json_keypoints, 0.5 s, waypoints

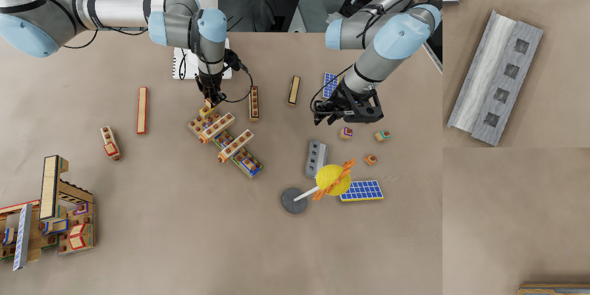R 313 27 76, 0 0 -100, 78 62 0, 32. L 459 390 152, 0 0 -100, -2 -100 0, 43. Camera 800 5 697, -43 7 -90, 6 100 5
{"right": {"points": [313.2, 27.7, 196.3, 293.0, 10.9, 76.3, 333.4, 43.3, 76.2]}, "left": {"points": [458.5, 389.8, 272.4, 458.3, 358.3, 152.5, 459.6, 420.8, 152.4]}}

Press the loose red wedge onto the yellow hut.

{"right": {"points": [313.2, 26.8, 191.4, 305.1, 19.7, 71.4, 321.3, 32.8, 71.4]}, "left": {"points": [458.3, 390.2, 271.9, 458.2, 358.6, 152.0, 459.2, 421.0, 151.8]}}
